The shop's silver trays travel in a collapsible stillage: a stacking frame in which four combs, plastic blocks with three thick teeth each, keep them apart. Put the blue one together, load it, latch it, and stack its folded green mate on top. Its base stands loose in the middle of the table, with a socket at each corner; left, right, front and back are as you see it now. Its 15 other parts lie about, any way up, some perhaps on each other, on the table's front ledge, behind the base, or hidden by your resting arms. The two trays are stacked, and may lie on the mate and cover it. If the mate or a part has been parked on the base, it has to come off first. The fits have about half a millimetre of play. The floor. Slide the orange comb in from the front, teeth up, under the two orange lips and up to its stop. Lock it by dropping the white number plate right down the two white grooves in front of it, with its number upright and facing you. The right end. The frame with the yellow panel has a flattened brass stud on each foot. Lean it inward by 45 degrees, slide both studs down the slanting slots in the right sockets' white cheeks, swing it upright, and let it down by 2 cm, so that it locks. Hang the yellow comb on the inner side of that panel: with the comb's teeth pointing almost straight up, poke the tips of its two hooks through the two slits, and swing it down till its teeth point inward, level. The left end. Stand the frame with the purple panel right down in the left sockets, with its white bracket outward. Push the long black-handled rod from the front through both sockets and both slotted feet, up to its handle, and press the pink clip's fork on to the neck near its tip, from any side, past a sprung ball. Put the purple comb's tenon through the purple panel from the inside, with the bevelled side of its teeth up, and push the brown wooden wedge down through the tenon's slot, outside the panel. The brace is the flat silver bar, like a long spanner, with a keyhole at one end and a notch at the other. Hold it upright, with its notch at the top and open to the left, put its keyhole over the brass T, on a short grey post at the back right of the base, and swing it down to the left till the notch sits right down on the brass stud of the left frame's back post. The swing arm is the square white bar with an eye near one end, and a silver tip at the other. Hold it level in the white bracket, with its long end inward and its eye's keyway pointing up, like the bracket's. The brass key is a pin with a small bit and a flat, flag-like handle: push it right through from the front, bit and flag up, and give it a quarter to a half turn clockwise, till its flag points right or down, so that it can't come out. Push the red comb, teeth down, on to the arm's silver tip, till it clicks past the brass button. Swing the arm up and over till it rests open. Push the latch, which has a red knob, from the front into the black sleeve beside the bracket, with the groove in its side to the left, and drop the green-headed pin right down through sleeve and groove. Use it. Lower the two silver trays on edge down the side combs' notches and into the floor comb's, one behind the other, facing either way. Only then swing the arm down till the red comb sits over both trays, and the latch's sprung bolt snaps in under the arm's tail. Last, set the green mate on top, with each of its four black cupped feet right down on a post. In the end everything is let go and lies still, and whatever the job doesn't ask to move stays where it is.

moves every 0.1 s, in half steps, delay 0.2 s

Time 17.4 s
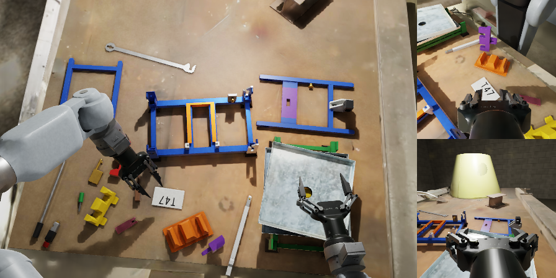C571 R572749310493525596600501507102e586726148 L467773299541577451426497433043e395662275

L556518441493530493500
L536512462496522496500
L525506473498516496500
L509504489500506498500
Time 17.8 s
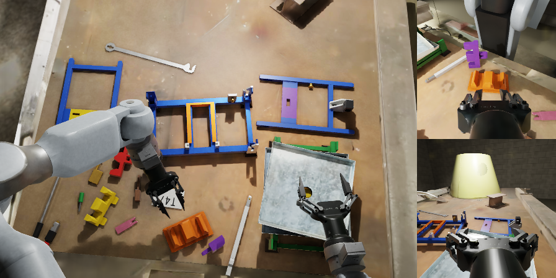C571 R572749310493525596600501507102e586726148 L480777285531572438411499454043e405666283

L504502496
hold
hold
L505512491500502500500
